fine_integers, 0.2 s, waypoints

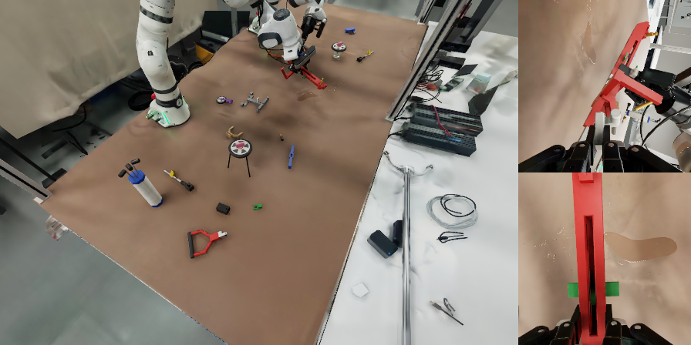R 478 2 117, 24 41 -88, -43 -77 -47, 27. L 389 163 158, 14 -92 -37, 27 -33 91, 11. Camera 855 -1124 852, -29 49 -82, 87 49 -2
47836,249,11735,-25753,6670,-1822,2730,38913,16271,15819,19195,3651,-410,1057

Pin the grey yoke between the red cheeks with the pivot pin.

45385,392,9700,-27688,4898,-1636,45,37424,15926,15113,19506,6838,-2533,0
